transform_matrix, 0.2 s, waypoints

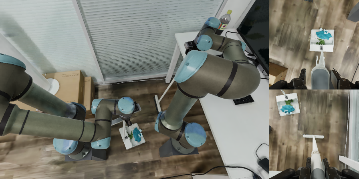R 531 -424 879, 2 16 -99, 99 15 4, 22. L 153 34 778, 13 6 -99, -92 -36 -14, 48. Camera -145 -12 1670, 50 -2 -87, -5 -100 0
right matrix: -0.157 0.987 0.019 0.531 0.976 0.152 0.156 -0.424 0.151 0.043 -0.988 0.879; gripper: 0.022
left matrix: 0.367 -0.921 0.129 0.153 -0.930 -0.363 0.055 0.034 -0.004 -0.140 -0.990 0.778; gripper: 0.048

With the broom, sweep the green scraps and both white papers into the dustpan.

right matrix: -0.130 0.991 0.025 0.568 0.975 0.123 0.183 -0.469 0.178 0.048 -0.983 0.866; gripper: 0.000
left matrix: 0.367 -0.921 0.128 0.152 -0.930 -0.363 0.056 0.034 -0.006 -0.140 -0.990 0.786; gripper: 0.057
